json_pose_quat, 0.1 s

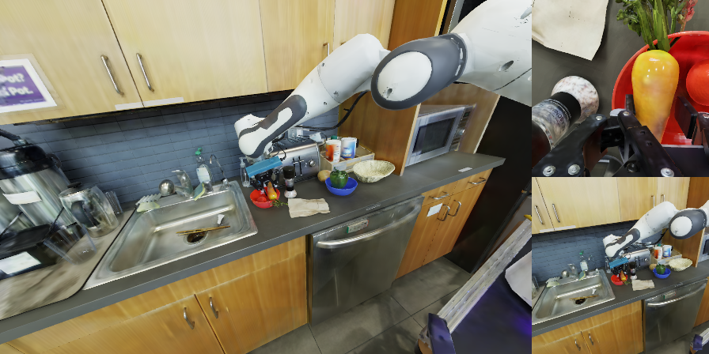R 681 273 204, -9 -19 -98, 29 93 -21, 43. Camera 75 560 600, 82 -37 -43, -46 -88 -12
{"arm": {"position": [0.681, 0.273, 0.204], "rotation": [0.030, -0.151, -0.983, 0.102], "gripper": 0.043}}

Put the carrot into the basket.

{"arm": {"position": [0.681, 0.268, 0.204], "rotation": [0.022, -0.156, -0.982, 0.104], "gripper": 0.003}}
